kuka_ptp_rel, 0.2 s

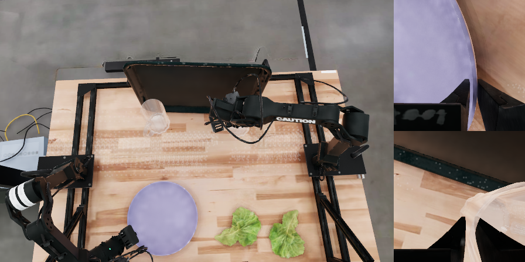R joints -16 102 81 -57 19 56, 162 -124 130, 38 8 -92, 25 -97 2, 8. L joints -66 110 61 -46 -37 -8, -229 249 29, 32 -50 -81, -39 71 -59, 6. Camera -163 6 1003, 30 0 -95, -5 -100 -1

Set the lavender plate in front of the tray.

R: PTP_REL {A1 -1.55, A2 0.66, A3 0.70, A4 0.50, A5 -0.30, A6 -1.61}
R: GRIP(0.0)
L: GRIP(0.0)
